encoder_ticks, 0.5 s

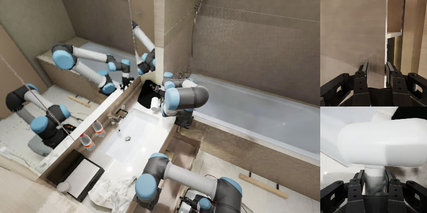R joints -238 -122 152 -104 -76 -83, 242 -346 721, 6 35 -93, 41 -86 -30, 33. L joints -357 -5 100 -125 -87 92, -222 169 239, 86 -1 -50, 50 -1 86, 29. Camera -164 482 1742, 29 -59 -75, -89 -45 0
-655,657,3776,866,1185,1105,33,-2011,1986,3186,628,1061,3095,29

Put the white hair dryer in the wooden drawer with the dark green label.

-482,673,3763,857,1159,1031,0,-2011,1986,3186,628,1061,3095,29
